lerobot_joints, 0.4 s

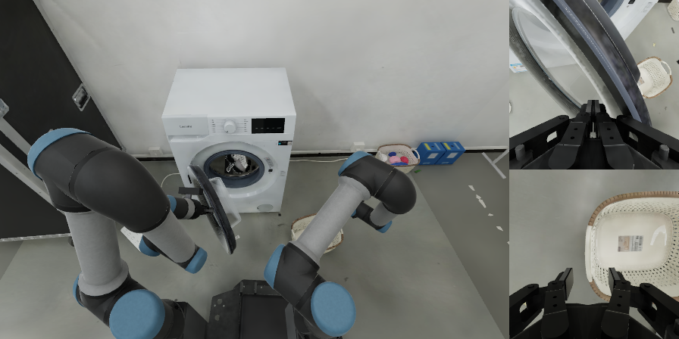R joints -225 -15 85 -157 -88 120, 547 -593 270, -2 6 -100, -26 96 6, 43. L joints -212 -68 154 -209 -96 -21, 405 129 634, 41 -37 -83, -27 -92 28, 1. Camera -108 -36 1530, 63 -3 -78, -4 -100 1
{"right_j1.pos": -224.8, "right_j2.pos": -15.1, "right_j3.pos": 85.2, "right_j4.pos": -156.8, "right_j5.pos": -88.3, "right_j6.pos": 120.1, "right_grip.pos": 50, "left_j1.pos": -211.5, "left_j2.pos": -68.4, "left_j3.pos": 153.5, "left_j4.pos": -208.6, "left_j5.pos": -96.1, "left_j6.pos": -21.0, "left_grip.pos": 1}

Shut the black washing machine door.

{"right_j1.pos": -224.8, "right_j2.pos": -15.1, "right_j3.pos": 85.2, "right_j4.pos": -156.8, "right_j5.pos": -88.3, "right_j6.pos": 120.1, "right_grip.pos": 50, "left_j1.pos": -226.6, "left_j2.pos": -60.8, "left_j3.pos": 143.6, "left_j4.pos": -210.9, "left_j5.pos": -76.8, "left_j6.pos": -34.4, "left_grip.pos": 0}
